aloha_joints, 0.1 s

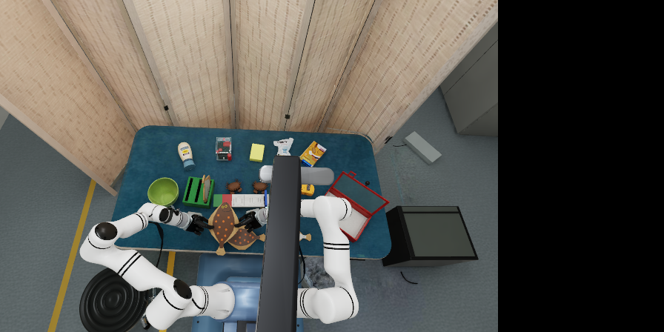R joints 98 -76 1 -88 -22 -13 79, 291 78 152, -21 98 0, 35 8 -93, 5, tips -29 90 130, -33 110 128, -30 80 72, -46 84 67, -64 89 60. L joints -48 -51 -24 -101 52 -30 -66, 282 169 157, -3 -99 -10, 35 8 -93, 5, tips 32 89 129, 37 111 127, 32 81 71, 49 85 65, 65 90 57. Camera 4 31 1297, 45 -1 -89, 2 -100 2
[-0.831, -0.887, -0.417, -1.762, 0.903, -0.527, -1.159, 0.06, 0.032, 0.089, 0.129, 0.037, 0.111, 0.127, 0.032, 0.081, 0.071, 0.049, 0.085, 0.065, 0.065, 0.090, 0.057, 1.705, -1.321, 0.014, -1.540, -0.383, -0.230, 1.385, 0.06, -0.029, 0.090, 0.130, -0.033, 0.110, 0.128, -0.030, 0.080, 0.072, -0.046, 0.084, 0.067, -0.064, 0.089, 0.060]

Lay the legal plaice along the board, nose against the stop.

[-0.830, -0.886, -0.416, -1.767, 0.904, -0.525, -1.160, 0.31, 0.033, 0.082, 0.133, 0.039, 0.119, 0.131, 0.032, 0.081, 0.071, 0.049, 0.085, 0.065, 0.065, 0.090, 0.057, 1.704, -1.321, 0.014, -1.539, -0.383, -0.230, 1.384, 0.00, -0.029, 0.090, 0.130, -0.033, 0.110, 0.128, -0.030, 0.080, 0.072, -0.046, 0.084, 0.067, -0.064, 0.089, 0.060]
